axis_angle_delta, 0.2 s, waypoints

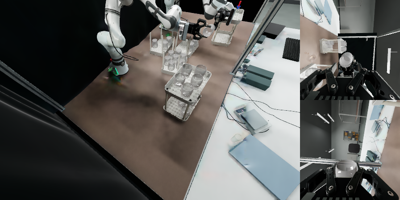R 671 -151 389, 100 8 -3, -2 -9 -100, 68. L 677 -25 399, 1 -100 -1, -2 -1 100, 79. Camera 854 -1148 861, -37 44 -82, 83 56 -7

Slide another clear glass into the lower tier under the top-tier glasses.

right position: -1.7 -5.2 -2.3; rotation: -0.85 0.11 -0.51 15.4; gripper: 2.8
left position: -5.4 1.4 -0.9; rotation: 0.59 -0.73 -0.35 5.2; gripper: 7.9
